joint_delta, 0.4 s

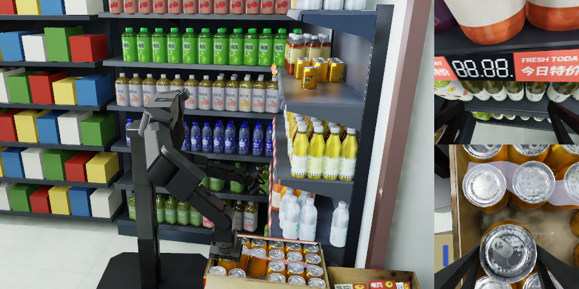R joints -72 76 110 -64 -6 56 -33, 407 -536 -518, 6 45 -89, 98 -19 -3, 63. L joints 8 -8 -2 69 -2 1 -18, 615 276 -644, 85 9 -51, 0 -98 -18, 99. Torso joints 55. Base. Camera 405 -1657 324, -3 94 -34, 100 3 0

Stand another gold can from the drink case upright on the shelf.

R418646437386251602786459 L500500500500500500500499 B500500501
